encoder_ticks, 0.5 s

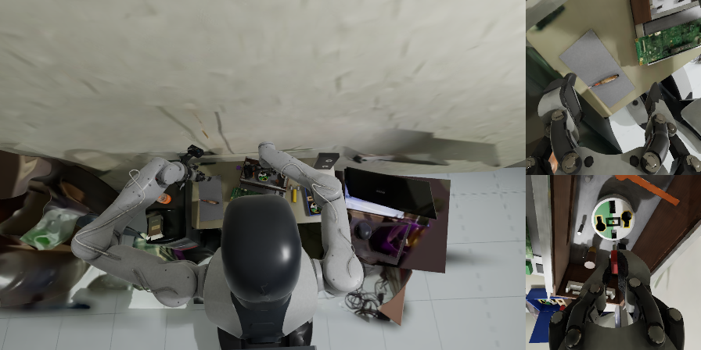R joints -6 -83 -12 -54 -24 -44 64, 487 -47 49, 0 0 -100, 99 12 0, 7. L joints -14 -21 17 -103 -12 -2 -55, 433 260 206, 21 -36 -91, -51 -83 21, 77. Camera 70 -22 1280, 31 0 -95, -5 -100 -2
1983,1107,1912,1439,1770,1551,2779,7,1894,1807,2238,880,1908,2025,1424,77

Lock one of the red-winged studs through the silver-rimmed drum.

1981,1080,1872,1484,1768,1544,2733,0,1894,1807,2238,880,1908,2025,1424,78
